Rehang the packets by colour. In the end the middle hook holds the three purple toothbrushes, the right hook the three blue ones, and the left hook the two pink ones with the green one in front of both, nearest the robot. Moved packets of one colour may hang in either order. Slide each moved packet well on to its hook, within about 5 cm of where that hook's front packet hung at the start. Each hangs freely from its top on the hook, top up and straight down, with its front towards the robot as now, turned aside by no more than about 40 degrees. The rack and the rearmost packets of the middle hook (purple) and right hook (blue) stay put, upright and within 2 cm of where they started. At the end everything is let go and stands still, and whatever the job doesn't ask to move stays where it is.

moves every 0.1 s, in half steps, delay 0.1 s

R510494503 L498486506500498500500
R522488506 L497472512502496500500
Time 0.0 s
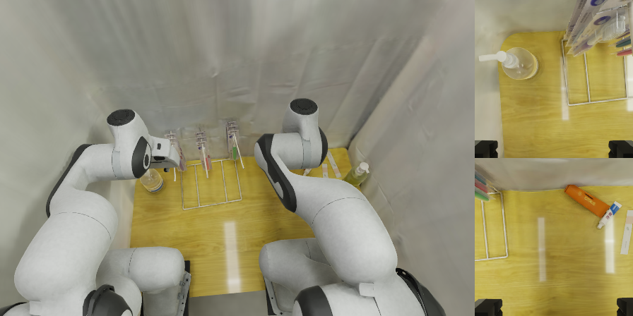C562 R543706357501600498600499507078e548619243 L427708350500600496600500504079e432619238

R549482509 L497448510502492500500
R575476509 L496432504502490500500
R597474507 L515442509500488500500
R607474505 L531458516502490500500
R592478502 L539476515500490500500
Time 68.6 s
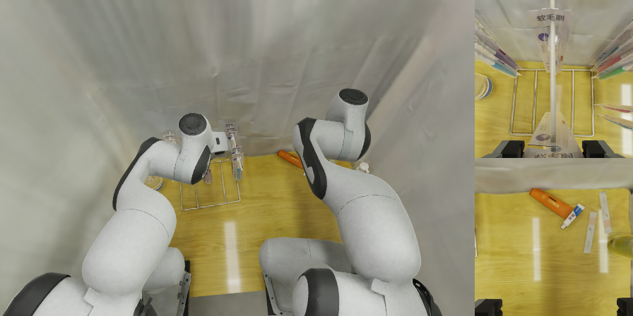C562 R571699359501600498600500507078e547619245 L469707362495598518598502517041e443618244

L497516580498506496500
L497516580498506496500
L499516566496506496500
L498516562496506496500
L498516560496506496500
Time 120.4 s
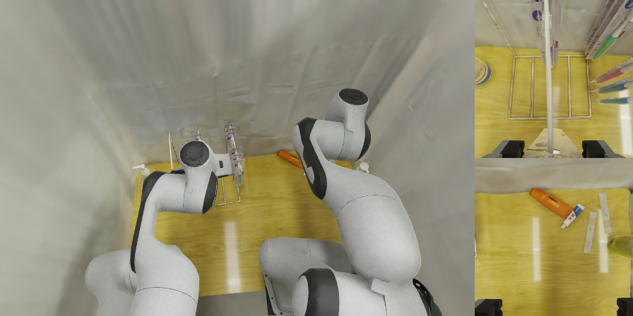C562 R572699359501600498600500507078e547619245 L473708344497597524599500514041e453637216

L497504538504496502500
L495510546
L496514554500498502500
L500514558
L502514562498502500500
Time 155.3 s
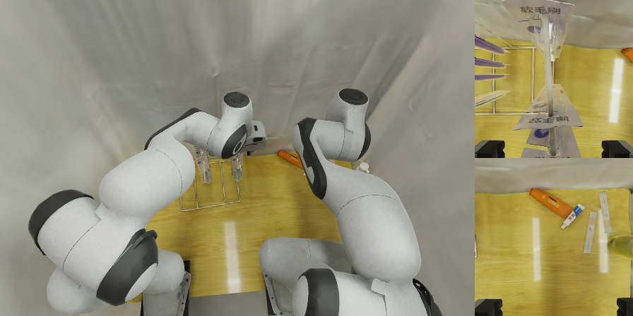C562 R571699359501600498600500507078e547619245 L500709365500600497599500516065e441614271

L498498498500500500495
L498498498500500500495
L498500500500500500495
L500500500500500500495
L500502500500500500495
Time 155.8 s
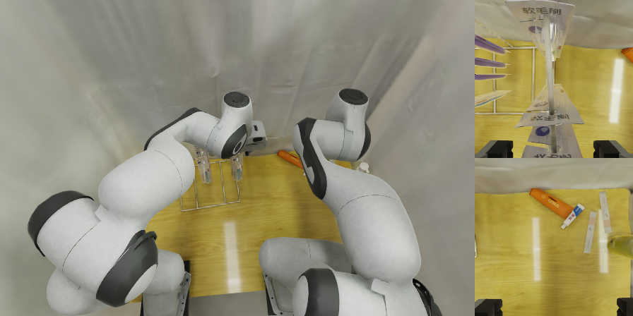C562 R571699359501600498600500507078e547619245 L500709365500600497599501516046e441614271

L500502500500500500495
L500502500500500500495
L500502500500500500495
L500502500500500500495
L500502500500500500495
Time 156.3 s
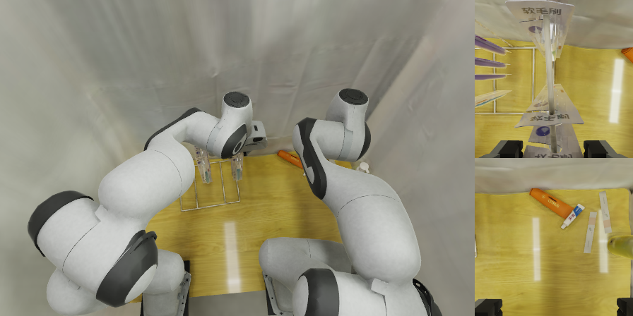C562 R571699359501600498600500507078e547619245 L500709365500600497599501516041e441614271

L500502500500500500495
L500502500500500500495
L500502500500500500495
L500496502500500500507
L502488504
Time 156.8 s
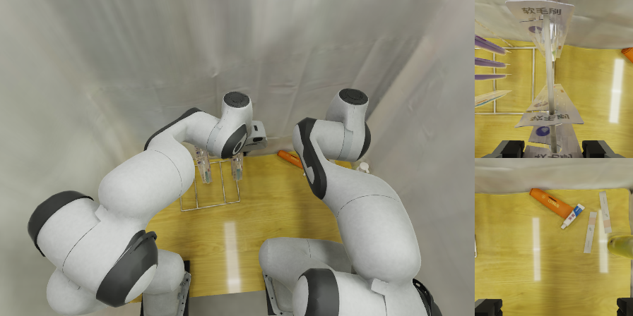C562 R571699359501600498600500507078e547619245 L500709365500600497599501516041e441614271

L502490502
L500490500
L499492488
L496492474
L501492462
L505494450
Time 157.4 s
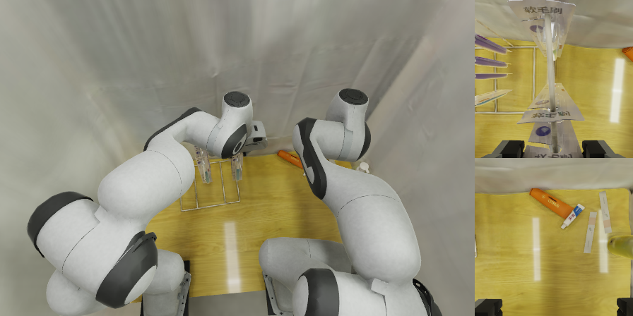C562 R571699359501600498600500507078e547619245 L500708364499600497599502515041e441614269

L510494441
L514496437
L514496437
L514496437
L512496437
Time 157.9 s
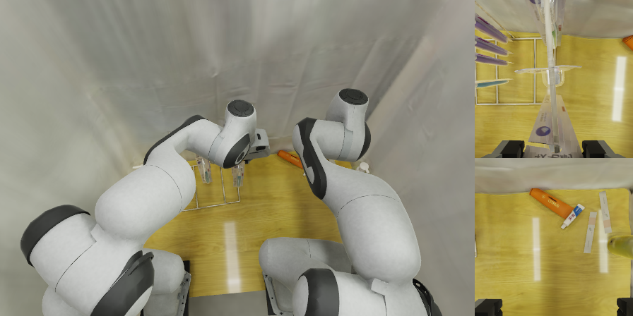C562 R571699359501600498600500507078e547619245 L502708355498600497599502514041e441614262

L512494439
L510494437
L510494437
L504496436
L500498438
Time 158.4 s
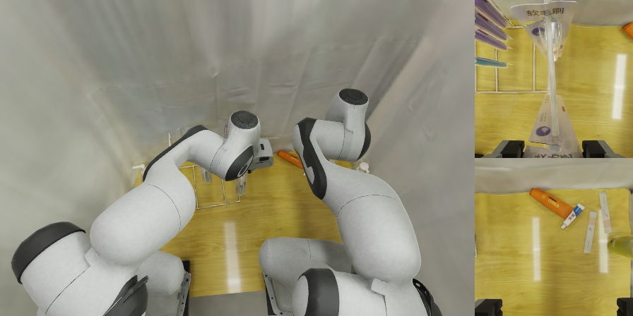C562 R571699359501600498600500507078e547619245 L504707345498600497599503515041e439615254

L468500444
L440500450
L443498464502498494500
L430496471501500492500
L422494473501502492500
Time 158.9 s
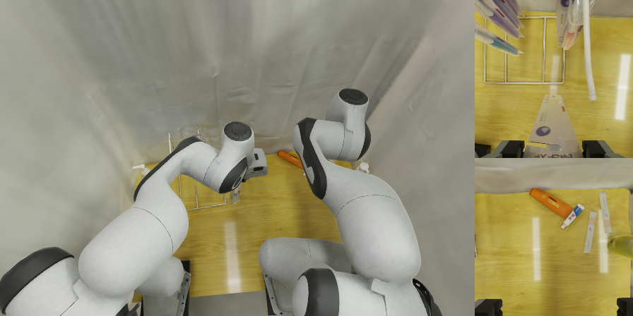C562 R571699359501600498600500507078e547619245 L496708339497600498598504517041e436617245

L414494472499504492500
L414494474499504492500
L422494475499504490500
L436494476501504492500
L449494485501504492500
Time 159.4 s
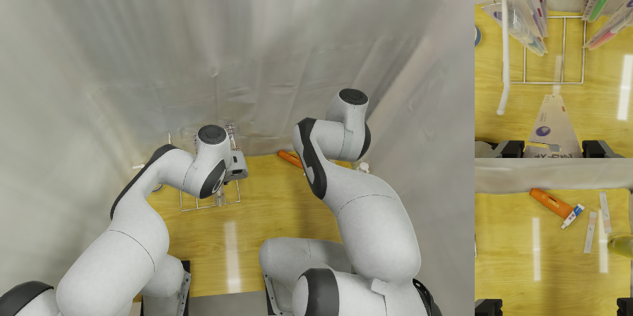C562 R571699359501600498600500507078e547619245 L480708336497600497598503518041e432621235

L460496495502506494500
L468496500502506494500
L476498504500506496500
L483498509500504496500
L485496513
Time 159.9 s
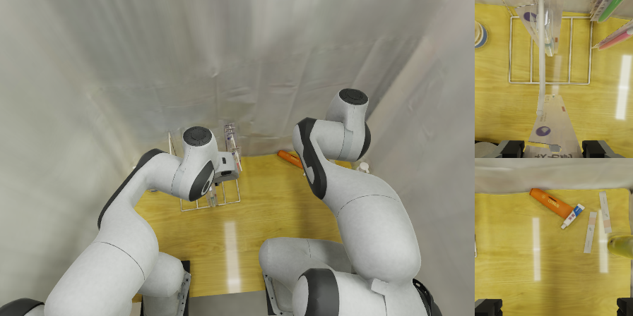C562 R571699359501600498600500507078e547619245 L475708336499600497598501518041e430623231

L487496517
L489496519500506498500
L491496521500506498500
L493496520500506498500
L493496520500506496500
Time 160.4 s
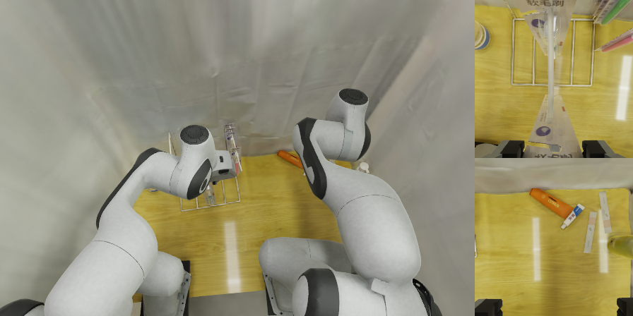C562 R571699359501600498600500507078e547619245 L473708337499600498598502518041e431623231

L495496518500506496500
L497498518500506496500
L499498516
L501498516
L501498516
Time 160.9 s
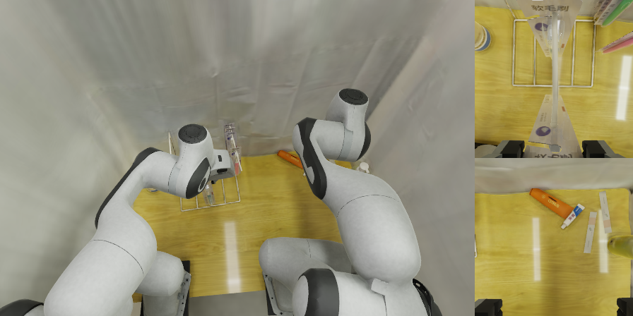C562 R571699359501600498600500507078e547619245 L473707338499600497598501518041e431622231

L501498516
L501498514
L503500512
L505502510
L504504506
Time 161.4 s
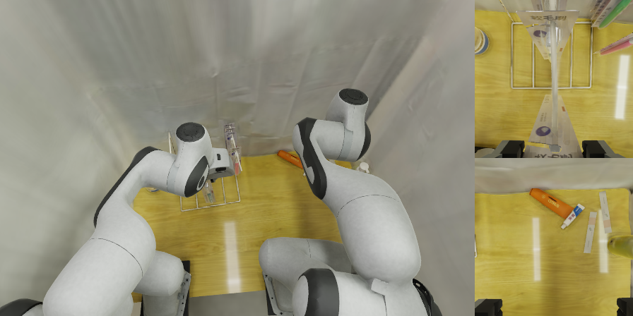C562 R571699359501600498600500507078e547619245 L473707339500600498599500515041e431622232

L504502504
hold
hold
hold
hold
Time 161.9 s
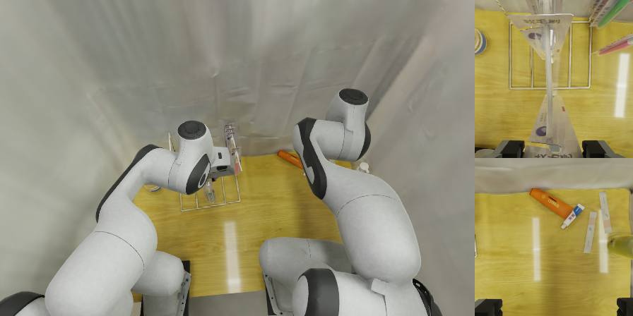C562 R571699359501600498600500507078e547619245 L473707340500600497599500515041e431621234

L498500496
L498500496
L498500496
L498500496
L498500496
L498500496
L498500496
L498500496
L498500496
L498500496
L500500500
L502500504
L503500508
L501500512
L501500514
L501500518
L499500518
L497500520
L499502518
L501502516
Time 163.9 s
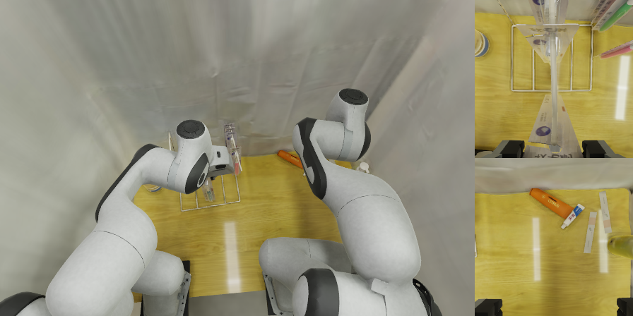C562 R571699359501600498600500507078e547619245 L472707341500600498599500516041e432621234

L503502514
L505502512
L505502512
L507502512
L507502510
L505502508
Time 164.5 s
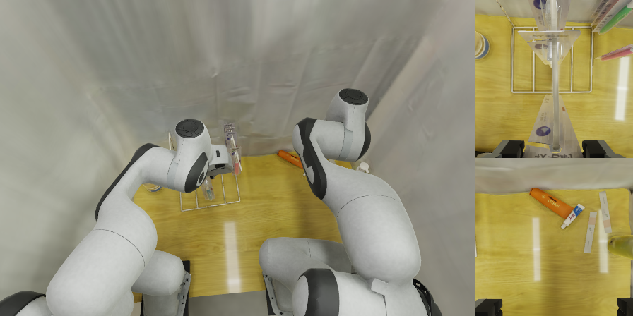C562 R571699359501600498600500507078e547619245 L472707342500600498599500515041e432621235

L502502506
hold
hold
hold
L500498496
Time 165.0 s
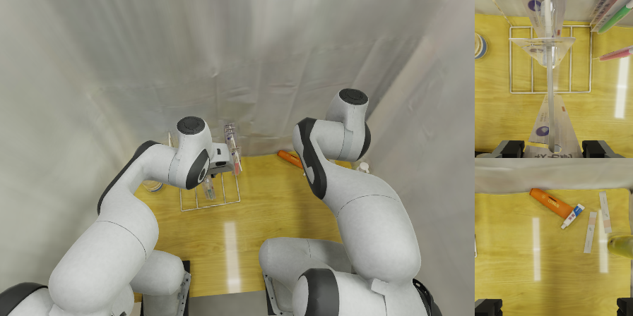C562 R571699359501600498600500507078e547619245 L472708343500600497599500515041e432620237

L500498496
L500498496
L500498496
L500498496
L500498496
L500498496
L500498496
L500498496
L500498496
L500498496
L500498496
L500498496
L500500496
L500502496
L500502496
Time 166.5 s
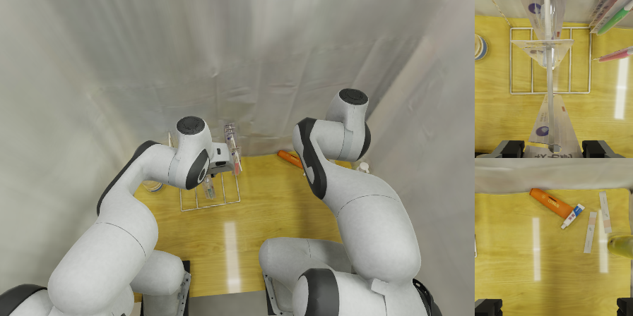C562 R571699359501600498600500507078e547619245 L472707343500600498599500515041e432620237

L498504496
L498502496
L498502496
hold
hold
hold
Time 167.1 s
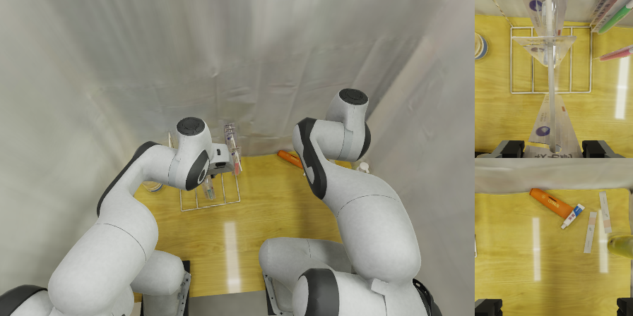C562 R571699359501600498600500507078e547619245 L472707343500600498599500515041e433620237

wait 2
L505502508
L505504516
L504504528
L503506540
L502506552
L498506564
L500508560
L500510560
L500512558
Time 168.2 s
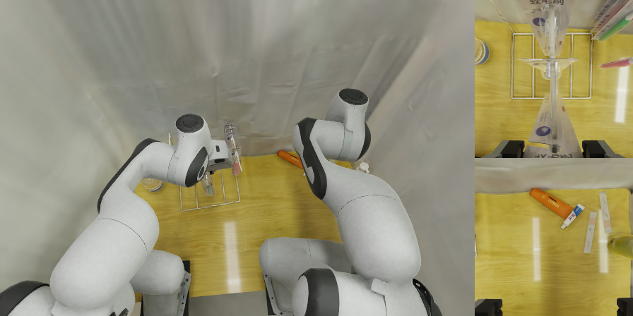C562 R571699359501600498600500507078e547619245 L471707347500600499599500516041e434619239

L500510556
L501510550
L499510548
L495510546
L495510544
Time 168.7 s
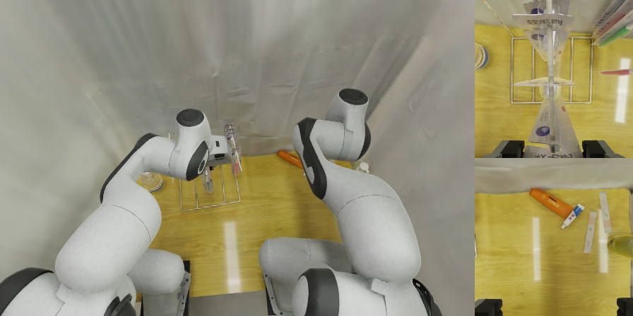C562 R571699359501600498600500507078e547619245 L471707351500600499599501516041e435617243

L491510543
L489510541
L492510537
L496510534
L498510532
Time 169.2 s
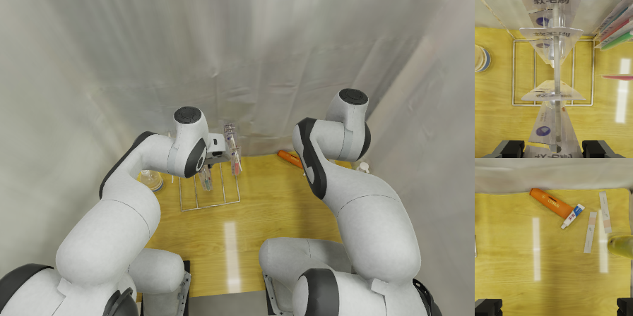C562 R571699359501600498600500507078e547619245 L469707352500600498599500516041e435617245

L498510532
L498510532
L498510532
L500510528
L501512520
L503510510
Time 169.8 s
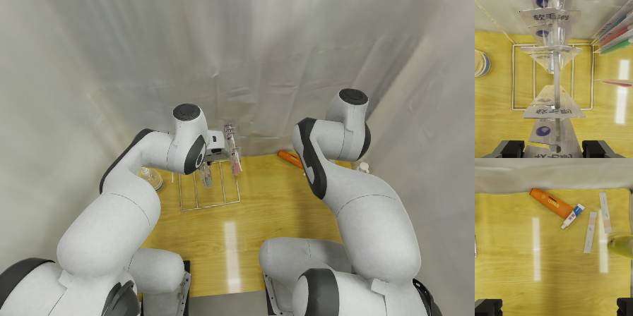C562 R571699359501600498600500507078e547619245 L469708356500600499599500515041e435616248

L504508504
hold
L500498494
L499498492
L499498492
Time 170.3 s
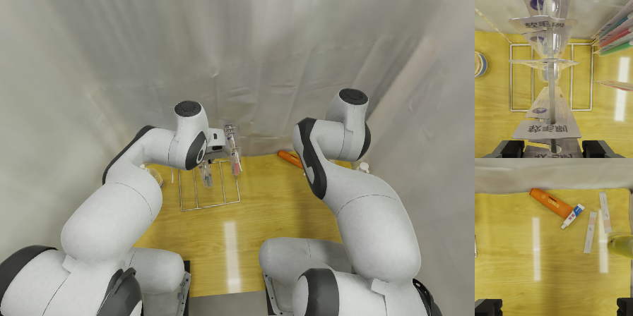C562 R571699359501600498600500507078e547619245 L469709358501600497599500515041e436615252

L499498492502500502533
L499498492502500502533
L497484492506498502523
L497470492512498501500
L498446494518498503500
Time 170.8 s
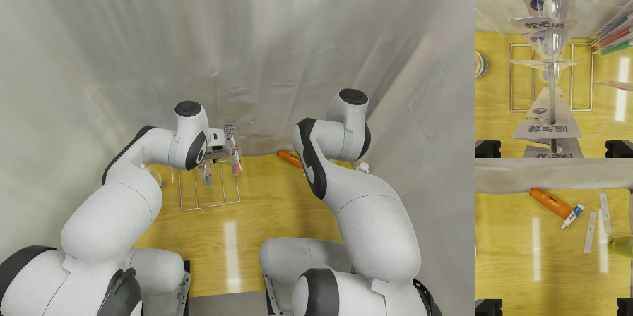C562 R571699359501600498600500507078e547619245 L469708358500600498599500515075e436615250

L498426494526498504500
L518432501528498506500
L539444507528498506500
L563468518524496504500
L582486526518496503500
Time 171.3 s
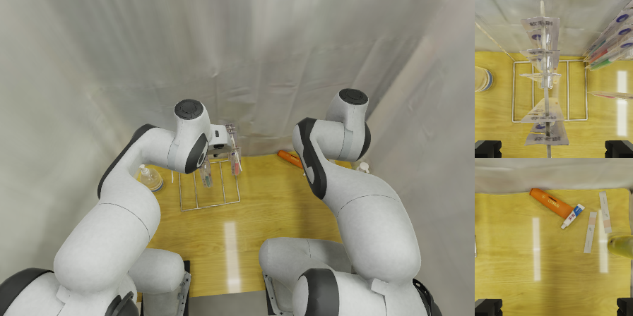C562 R571699359501600498600500507078e547619245 L473698359498599513599500513074e436617244

L578496529512494501500
L585500536510494501500
L589502544508494499500
L589504548508494499500
L585510544508496499500
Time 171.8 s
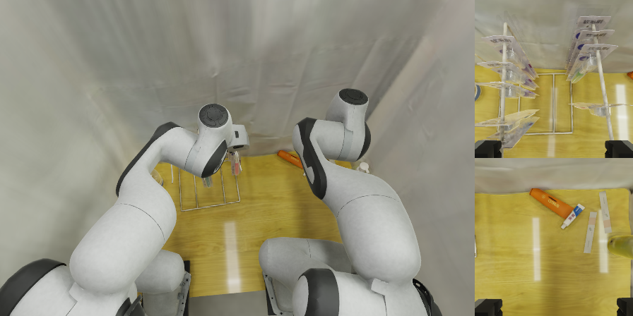C562 R571699359501600498600500507078e547619245 L487697362496597522599501513074e439617247

L579514543508494499500
L558528534504494498500
L542538527502494498500
L524532522500494498500
L514532523498494496500
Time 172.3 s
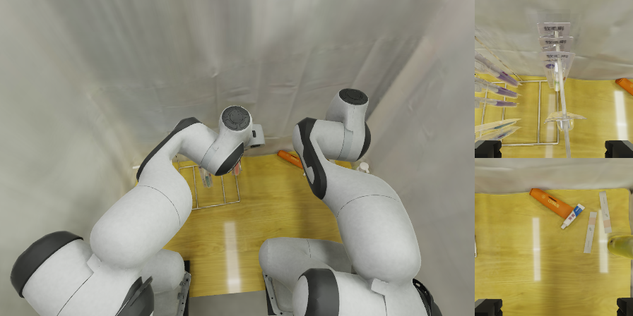C562 R571699359501600498600500507078e547619245 L497701366495596526599501513074e442615255

L509530521498494496500
L509528521500494498500
L509528519
L509526519500494498500
L509522517500494496500
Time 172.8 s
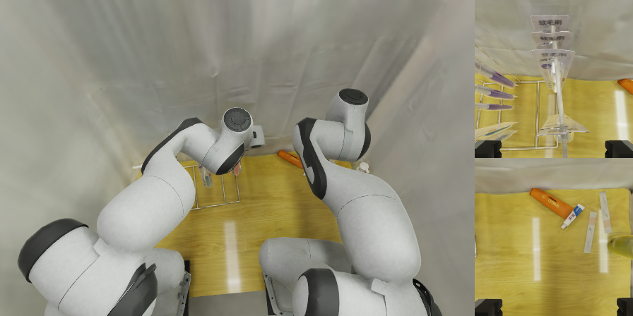C562 R571699359501600498600500507078e547619245 L497705368495596526599502513074e443614259

L507520516500494496500
L507520516500494498500
L507518516
L509516517
L509512515500494496500
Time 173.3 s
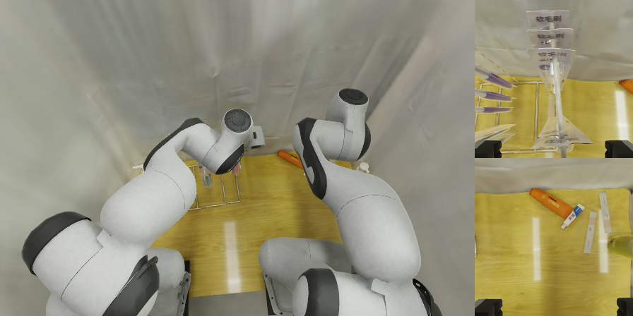C562 R571699359501600498600500507078e547619245 L497707369495596526599502513074e443614262

L509510515500494496500
L509506513500494496500
L509506511500494496500
L509504511
L509504511
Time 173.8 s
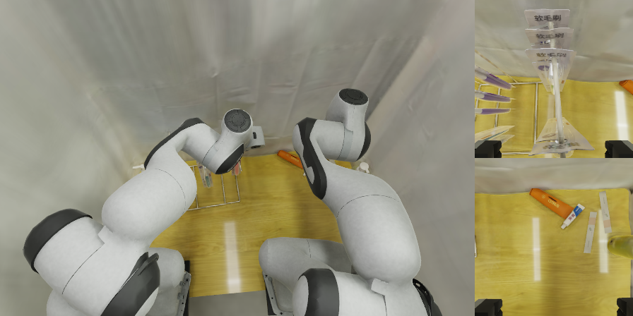C562 R571699359501600498600500507078e547619245 L497708370495596526599501514074e443614263

L509506509
L507504508
L504502506
hold
hold
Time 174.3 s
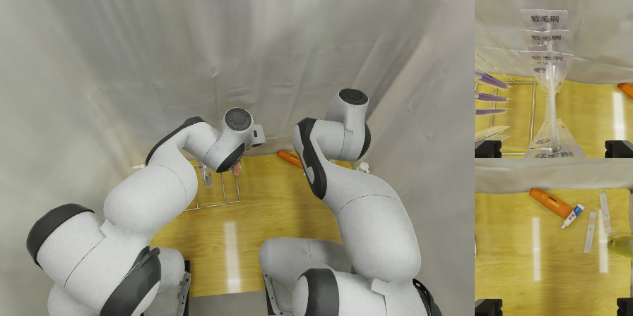C562 R571699359501600498600500507078e547619245 L499709371496597525599499516074e443614265

hold
L498498496
L498500496
L498498496
L498498496
L498498496
L498498496
L498498496
L498498496
L498498496
L498498496
L498498496
L498498496
L498498496
L496498496500500502495
L496498496500500502495
L496500496500500502495
L498500496500500502495
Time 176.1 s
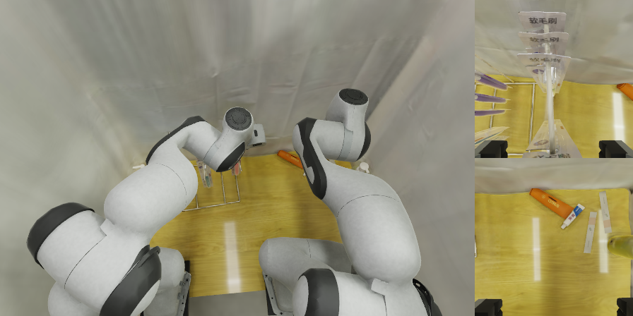C562 R571699359501600498600500507078e547619245 L499709372496597526599500516066e443614265

L498502496500500502495
L498502498500500500495
L498500500500500500495
L500500500500500500495
L500500502500500500495
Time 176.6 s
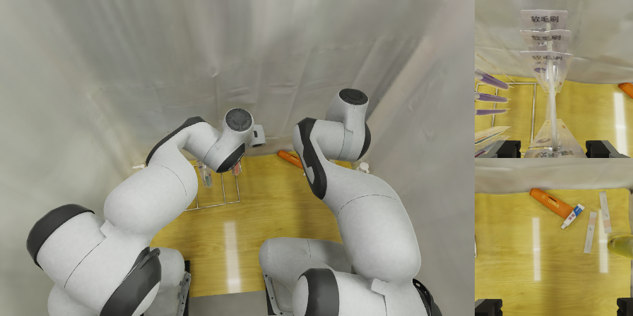C562 R571699359501600498600500507078e547619245 L498709371496596526599500515052e443614265

L500500502500500500495
L500500502500500500495
L500500502500500500495
L500500502500500500495
L500500502500500500495
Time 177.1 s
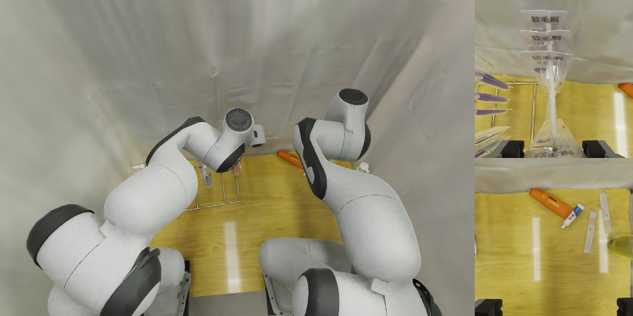C562 R571699359501600498600500507078e547619245 L498709371496596526599500515041e443614265

L500500502500500500495
L500500502498500500495
L502494504498500500507
L504486506
L500486502
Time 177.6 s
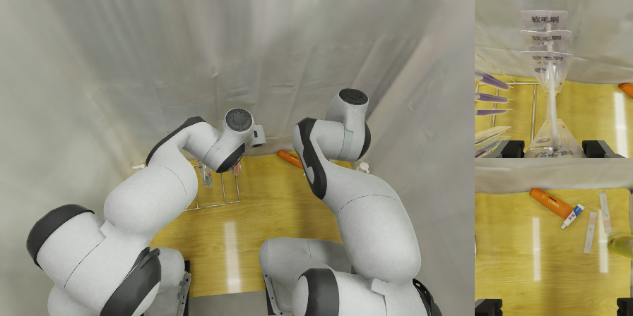C562 R571699359501600498600500507078e547619245 L498709371495597526599501515041e443614264

L498488500
L499490488
L500492476
L506492464
L509494449
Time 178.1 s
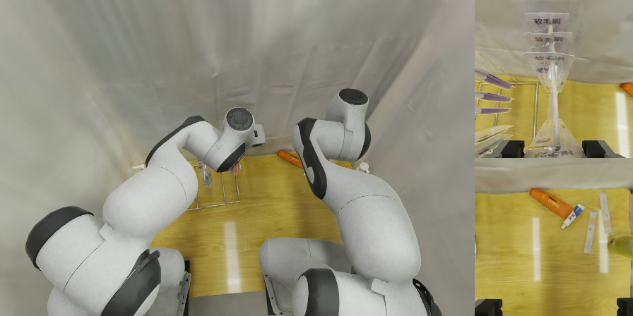C562 R571699359501600498600500507078e547619245 L498708370494596526599502515041e443614262

L512496441
L512496439
L512496439
L512496441
L514496441
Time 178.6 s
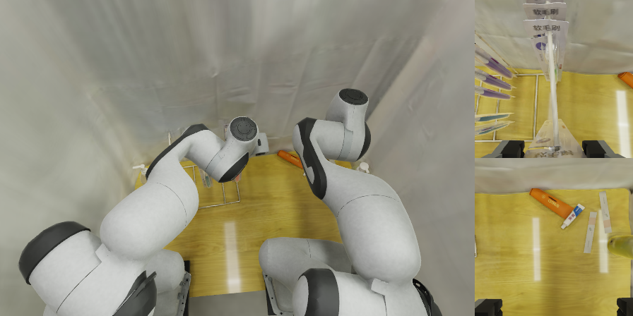C562 R571699359501600498600500507078e547619245 L500707361494596526599502515041e442615255

L514496441
L516496439
L516496439
L514496439
L512496439
